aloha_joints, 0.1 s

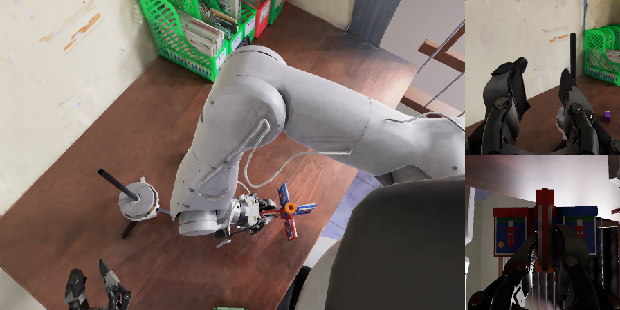R joints 25 -92 -69 -96 67 17 63, 188 -189 93, -63 -32 -71, 45 -89 0, 13. L joints 66 -46 -48 -108 53 -7 20, 458 59 350, 61 -74 28, -75 -65 -9, 31. Camera 229 -14 903, 12 -34 -93, -94 -34 0
[1.149, -0.806, -0.846, -1.877, 0.926, -0.124, 0.353, 0.26, 0.428, -1.602, -1.209, -1.667, 1.161, 0.300, 1.092, 0.10]

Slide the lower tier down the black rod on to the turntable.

[1.149, -0.806, -0.846, -1.877, 0.926, -0.124, 0.353, 0.26, 0.439, -1.602, -1.207, -1.671, 1.163, 0.299, 1.099, 0.00]
